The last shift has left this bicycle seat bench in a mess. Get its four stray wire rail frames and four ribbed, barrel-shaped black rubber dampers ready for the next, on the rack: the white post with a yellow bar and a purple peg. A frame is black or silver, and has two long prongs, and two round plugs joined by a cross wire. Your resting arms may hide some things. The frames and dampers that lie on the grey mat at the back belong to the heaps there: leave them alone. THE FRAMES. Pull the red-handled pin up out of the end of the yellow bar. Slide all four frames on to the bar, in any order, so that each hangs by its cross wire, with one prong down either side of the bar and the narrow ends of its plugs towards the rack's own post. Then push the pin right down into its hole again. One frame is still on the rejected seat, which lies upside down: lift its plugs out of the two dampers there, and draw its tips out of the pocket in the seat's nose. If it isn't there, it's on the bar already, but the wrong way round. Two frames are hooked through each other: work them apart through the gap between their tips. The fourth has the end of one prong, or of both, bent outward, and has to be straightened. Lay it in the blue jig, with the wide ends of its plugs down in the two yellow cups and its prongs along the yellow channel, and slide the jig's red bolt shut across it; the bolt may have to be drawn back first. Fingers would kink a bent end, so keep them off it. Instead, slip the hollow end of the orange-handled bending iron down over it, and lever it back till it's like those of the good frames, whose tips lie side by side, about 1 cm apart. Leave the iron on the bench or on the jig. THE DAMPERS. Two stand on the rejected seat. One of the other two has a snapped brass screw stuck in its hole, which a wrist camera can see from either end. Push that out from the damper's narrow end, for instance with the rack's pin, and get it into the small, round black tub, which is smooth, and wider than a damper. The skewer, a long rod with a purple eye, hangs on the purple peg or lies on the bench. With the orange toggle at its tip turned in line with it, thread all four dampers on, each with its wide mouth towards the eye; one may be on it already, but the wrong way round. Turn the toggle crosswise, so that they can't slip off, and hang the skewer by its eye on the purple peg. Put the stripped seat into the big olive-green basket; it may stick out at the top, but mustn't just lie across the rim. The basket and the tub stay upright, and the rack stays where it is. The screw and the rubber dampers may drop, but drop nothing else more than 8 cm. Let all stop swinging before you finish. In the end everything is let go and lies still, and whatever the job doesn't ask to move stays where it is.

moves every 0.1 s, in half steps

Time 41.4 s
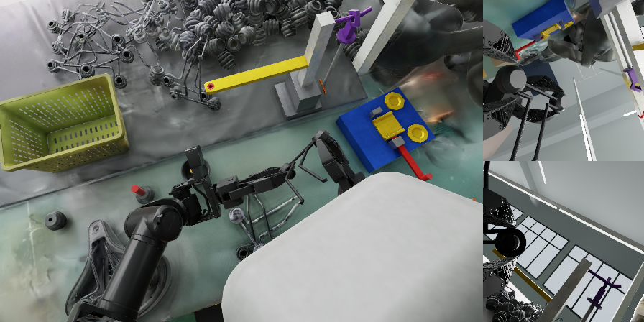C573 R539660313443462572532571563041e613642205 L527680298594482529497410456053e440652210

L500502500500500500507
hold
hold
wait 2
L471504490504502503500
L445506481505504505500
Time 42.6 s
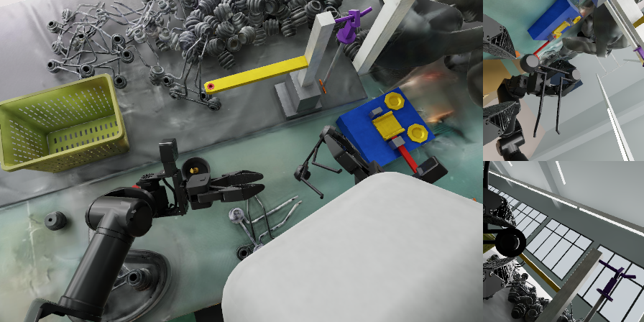C573 R544665317427474563527574562041e628635215 L511677291599491511499419442061e427645212

R543518529490470478490 L456488475525522519508
R544518533490470476490 L452490474525522517500e470474508
R548522534489472473490 L450496474525524519500e472476507
R550522536489474471490 L450494476525522519500
R552522539492478468490 L446494475525522519500
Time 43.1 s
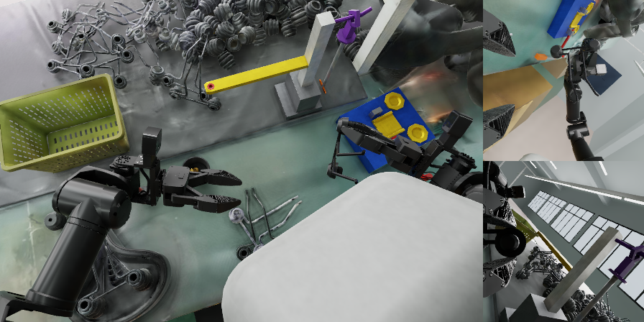C573 R555671325410500543528575560041e644619235 L499675284599508489497434425066e419638214

R553524541494480466490 L447498471523524519500
R555524541494482466490e519448561 L446498473525522517500
R555524543495484464490e514452556 L447498471525522517500
R554520545497488465490 L445500469523522519500
R556520546497490463490 L445498471525524519500
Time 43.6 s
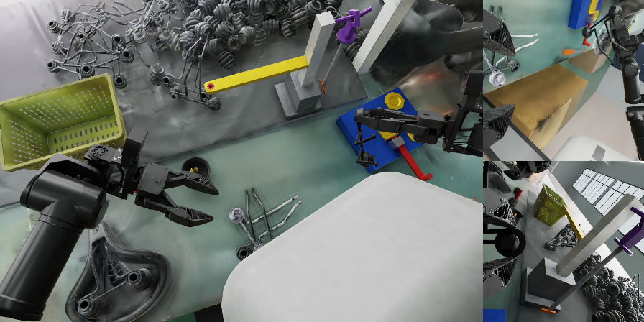C573 R569679334409531528542568560041e648606251 L485675276592528472489451413066e411630213

R555524543496492460490 L445498471525524519500
R554522545497492461490 L446498473525522519500
R555522543499494461490 L445500471525522519500
R555524541497498461490 L445500471523524517500
R552524539497500461490 L445500471523524517500
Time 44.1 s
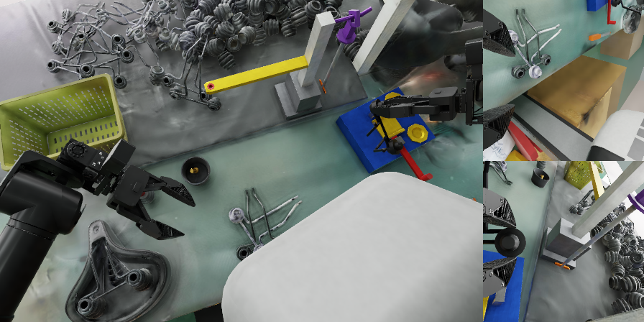C573 R583687343426563522561551560041e648595263 L471676268578549462475469408066e405622210

R551520543499500461490e491512515 L447502471525522519500e471452482
R548514544499502463490 L445500471525522519500e469448480
R541510549501506465490 L441502470523522519500
R539508548501508465490 L445502471523522519500
R536510544501508465490 L445502471525524519500
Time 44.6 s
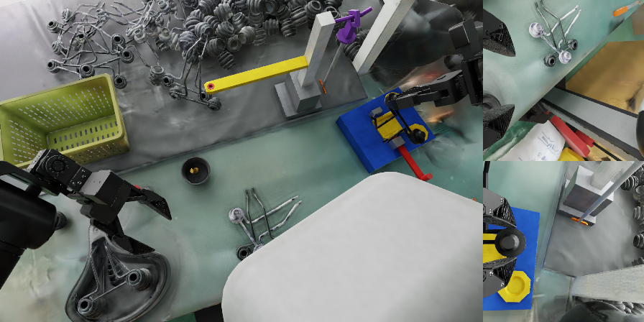C573 R597694352454586522578528556041e644601267 L456676260560570461460484410066e399611204

R535510541501510465490 L445502471525524517500
R533510539501512465490 L445502471523522517500
R531516539500512467490 L445502471523520519500
R532522537500512467490 L444502473525522519500
R519536526500508480490 L445502471525522519500
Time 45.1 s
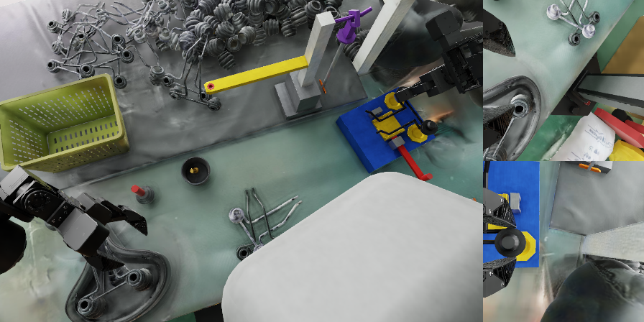C573 R607700360486596524588501547041e636610275 L442678253539586468443496418066e396599195

R503548515502504492490 L447502471523522517500
R506534503 L447502469523524519500
R502512498 L447504471523522519500
R506500501 L449504472523522517500
R504498503 L452506472521522516500
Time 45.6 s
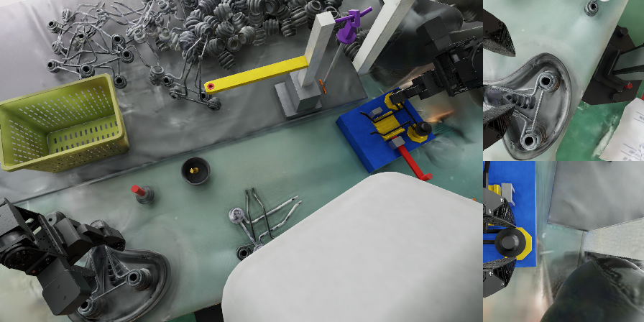C573 R607705361488596524589499546041e634614276 L428679247519597484427503432066e395583186

R504498503 L474504479510512510500
R504498501 L481508482510510510500
R504500501 L478514486514514511500
L479510482512514511500
Re503488505 L488506487507508505500
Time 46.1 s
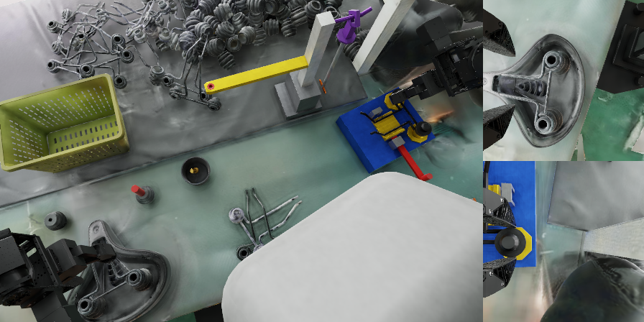C573 R606705361488596524589500546041e634614277 L422682243508599493419503442066e397574181

R504498501e503486505 L493506493505506505500
R510498502 L493510496507508505500
R507498504 L495508495507508505500
R506498503 L495508495507506505500
R504498503 L497508495506504503500
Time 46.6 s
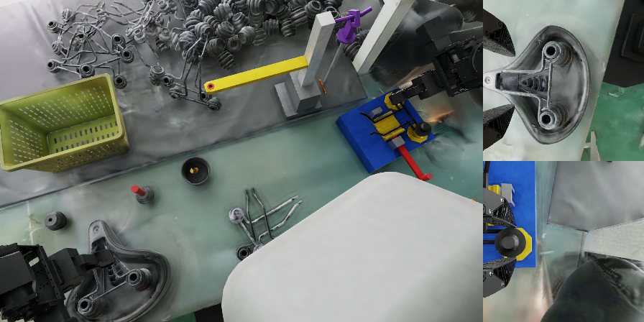C573 R607705361488596524589499546041e634612277 L420684242503600499415502447066e398570180

R504498503 L495508495506504503500
R506498501 L494506497507506504500
R506498501 L498504498504504503500
R504498501
R504498503
